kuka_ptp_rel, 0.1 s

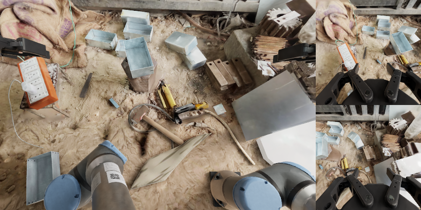R joints -73 -53 -113 -75 82 15, 372 -365 429, 49 1 -87, 0 -100 -1, 87. L joints -44 -53 -111 -84 70 40, 372 369 433, 49 1 -87, 2 -100 0, 87. Camera 85 9 754, 40 0 -92, 1 -100 0

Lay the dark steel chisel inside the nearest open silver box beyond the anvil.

L: PTP_REL {A1 -0.66, A2 -0.59, A3 -0.24, A4 0.73, A5 0.51, A6 -0.55}
L: GRIP(47.6)
